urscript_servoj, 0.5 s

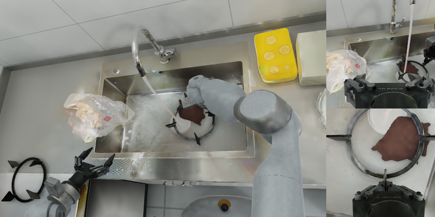R joints 1 88 -88 48 22 -28 -45, 525 -21 35, 7 1 -100, 97 24 7, 4. L joints 128 -72 -74 -136 -29 31 30, 303 342 331, 79 -21 -57, -25 -97 0, 102. Camera 140 -212 1169, 33 34 -88, 4 -94 -35
servoj([0.0104, 1.5281, -1.5404, 0.8363, 0.3878, -0.4873, -0.7785]) # right
rq_move(246) # right
servoj([2.2425, -1.2538, -1.2992, -2.3792, -0.4997, 0.5393, 0.5293]) # left
rq_move(0) # left

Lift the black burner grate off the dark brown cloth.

servoj([-0.0193, 1.5437, -1.5207, 0.7902, 0.3608, -0.4674, -0.8111]) # right
rq_move(255) # right
